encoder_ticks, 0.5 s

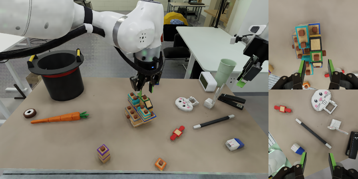R joints 23 -26 -28 -133 0 109 -55, 421 -428 221, -1 20 -98, 83 -55 -12, 49. L joints -46 15 1 -99 0 114 -70, 439 -50 148, 0 -1 -100, 47 -88 1, 49. Camera -64 7 562, 78 -1 -62, -1 -100 1
2311,1748,1734,532,2047,3283,1418,49,1525,2213,2056,917,2043,3350,1250,49

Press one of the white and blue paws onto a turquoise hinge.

2311,1673,1693,447,2039,3275,1261,48,1517,2087,2050,795,2046,3342,1185,49
